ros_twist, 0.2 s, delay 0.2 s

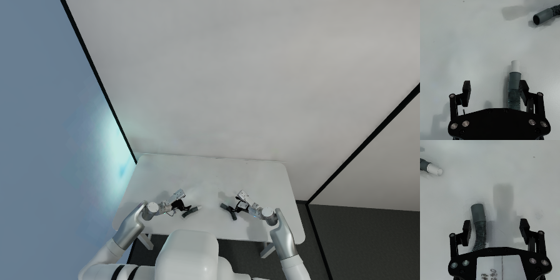R 451 -181 99, 50 65 -57, 82 -57 6, 70. L 429 120 100, 55 -60 -58, -78 -62 -9, 70. Camera -50 -40 1170, 69 4 -72, 8 -100 3

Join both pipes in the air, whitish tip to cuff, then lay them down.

right_twist: {linear: {x: -0.016, y: -0.002, z: -0.015}, angular: {x: -0.07, y: 0.11, z: 0.10}}
right_gripper: {position: 0.070}
left_twist: {linear: {x: -0.027, y: -0.004, z: -0.016}, angular: {x: 0.05, y: 0.09, z: -0.09}}
left_gripper: {position: 0.070}
